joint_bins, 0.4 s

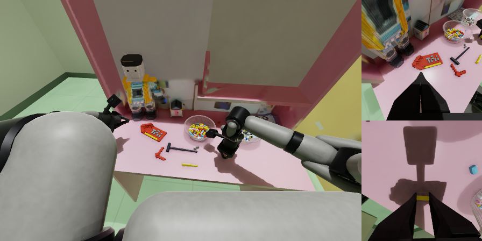R joints -26 39 -48 -113 28 90 -12, 405 -147 18, -3 -3 -100, 76 -65 0, 26. L joints -17 84 -32 -105 51 1 -34, 515 311 136, 53 -58 -61, -74 -67 -1, 0. Torso joints 609. Base. Camera 65 59 594, 70 1 -71, 0 -100 -1

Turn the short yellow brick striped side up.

128 128 128 130 129 128 129 0 128 128 128 128 128 128 128 0 128 128 128 128
